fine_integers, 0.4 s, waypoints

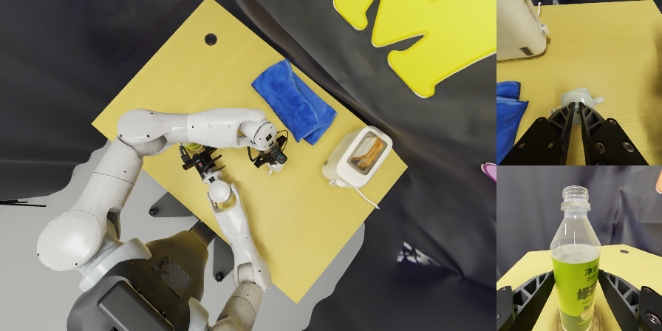R 306 284 112, 24 96 -15, 97 -24 0, 63. L 472 -28 93, -3 -47 -88, -100 8 0, 7. Camera 351 11 905, 4 4 -100, 66 -75 0
30594,28379,11213,-15103,-11877,-12987,6255,47159,-2780,9326,18666,-20154,4673,673

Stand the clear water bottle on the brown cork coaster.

30658,28422,11080,-15088,-11850,-13007,5470,47037,-2999,8831,18624,-20191,4647,0
